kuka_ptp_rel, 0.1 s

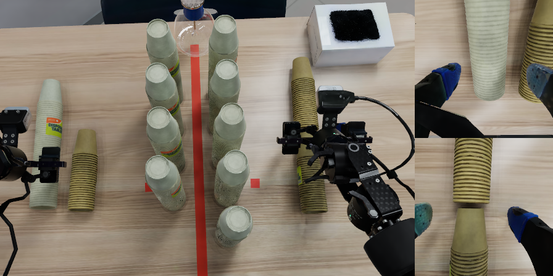R joints 26 36 -40 65 51 -16 -34, 383 -234 68, 57 -2 -82, -4 -100 0, 77. L joints -32 -41 30 58 -49 -5 68, 325 301 79, 17 -2 -99, -5 -100 1, 68. Camera 131 -12 818, 31 -2 -95, -5 -100 0

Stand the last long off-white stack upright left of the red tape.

R: GRIP(77.9)
L: PTP_REL {A1 -0.96, A2 0.54, A3 0.22, A4 -1.79, A5 0.27, A6 -0.04, A7 0.01}
L: GRIP(68.3)
